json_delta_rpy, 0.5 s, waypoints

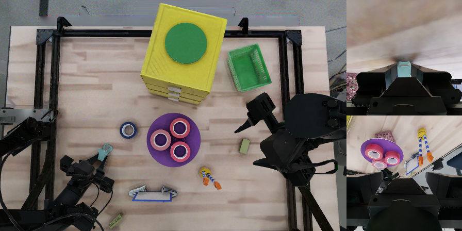R -34 -177 265, -29 53 -80, -87 -49 -1, 78. L -94 248 11, 66 -35 -66, 46 89 -1, 22. Camera 1 3 699, 8 -2 -100, 0 -100 2

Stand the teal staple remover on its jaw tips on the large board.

{"right": {"grip": 1.00}, "left": {"position": {"x": 0.0, "y": 0.1, "z": 16.8}, "rotation": {"roll": 0.0, "pitch": -0.1, "yaw": 0.1}, "grip": 0.06}}
